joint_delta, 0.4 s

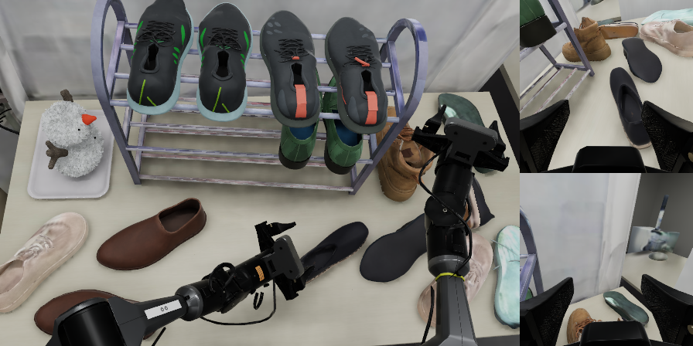R joints -17 77 -61 67 -16 -74, 415 -459 398, 87 -48 -7, -47 -87 12, 86. L joints -63 114 -63 -13 -19 30, 252 -168 150, 48 -76 -44, -88 -38 -30, 92. Camera -3 6 1046, 43 -10 -90, -5 -99 9

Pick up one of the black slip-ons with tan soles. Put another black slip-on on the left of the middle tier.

R409627359440658513499 L459566547489343352499
